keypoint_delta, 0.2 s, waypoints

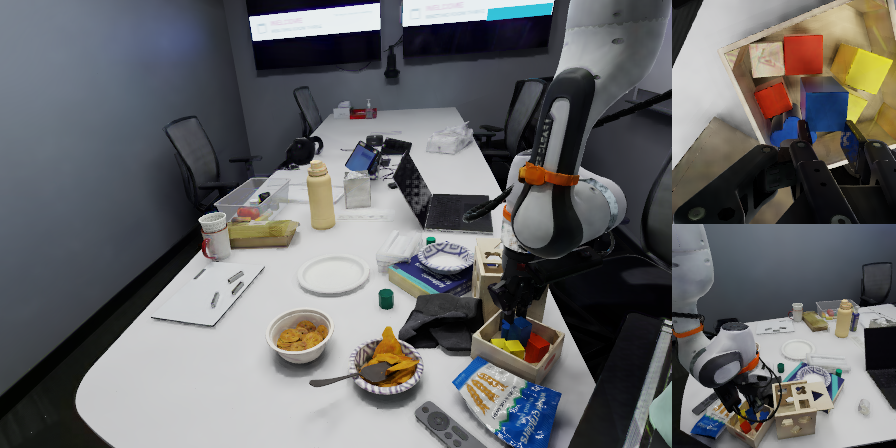R 326 531 633, 0 100 -1, -94 0 -34, 28. Camera 626, -4 42 91, 100 8 0

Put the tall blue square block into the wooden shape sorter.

R507455506475499487528499507
